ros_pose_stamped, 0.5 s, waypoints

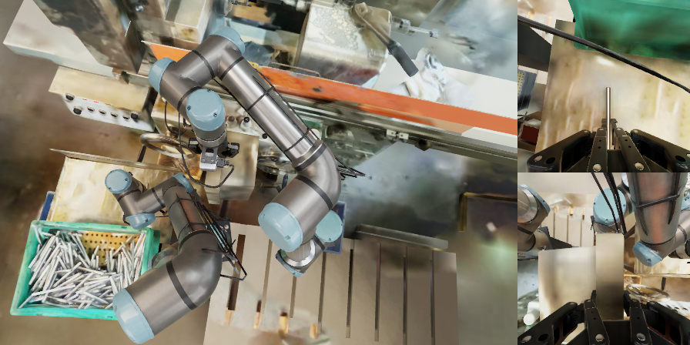R 236 144 400, -1 0 -100, 23 97 0, 43. L 209 452 25, 0 0 -100, 9 100 0, 9. Camera -51 117 1288, 24 -10 -97, -13 -99 7
right_pose: {position: {x: 0.2360, y: 0.1439, z: 0.4004}, orientation: {x: -0.115, y: -0.993, z: 0.002, w: 0.004}}
right_gripper: {position: 0.0431}
left_pose: {position: {x: 0.2086, y: 0.4522, z: 0.0245}, orientation: {x: -0.043, y: -0.999, z: -0.001, w: 0.002}}
left_gripper: {position: 0.0087}

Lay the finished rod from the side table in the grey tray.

right_pose: {position: {x: 0.2361, y: 0.1439, z: 0.4003}, orientation: {x: -0.115, y: -0.993, z: 0.002, w: 0.004}}
right_gripper: {position: 0.0024}
left_pose: {position: {x: 0.2617, y: 0.5377, z: 0.1293}, orientation: {x: 0.158, y: -0.967, z: 0.196, w: -0.037}}
left_gripper: {position: 0.0001}
